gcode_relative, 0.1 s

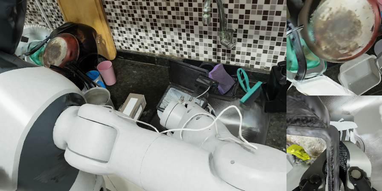R 362 -333 88, 76 4 -65, -14 -97 -22, 8. L 354 440 341, 73 -30 -61, -41 -91 -4, 121. Camera -171 -520 731, 57 46 -68, 45 -87 -21

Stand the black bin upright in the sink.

T1 G91 G1 X-0.9 Y-1.2 Z-8.3 A0.1 B-0.2 C-1.7 S0.0
